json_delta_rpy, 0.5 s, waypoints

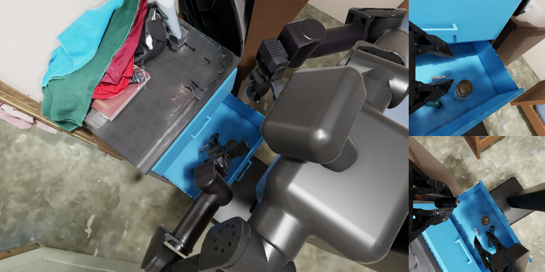R 219 -226 16, 0 0 -100, 53 85 0, 26. L 237 -43 -178, 27 -54 -80, -85 26 -46, 55. Camera 135 201 835, 16 -21 -96, -79 -61 0

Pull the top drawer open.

{"right": {"position": {"x": 0.0, "y": -0.1, "z": -0.2}, "rotation": {"roll": -0.1, "pitch": 0.0, "yaw": 0.0}, "grip": 0.00}, "left": {"position": {"x": 61.5, "y": 7.8, "z": 68.6}, "rotation": {"roll": -12.0, "pitch": -5.2, "yaw": 11.1}}}
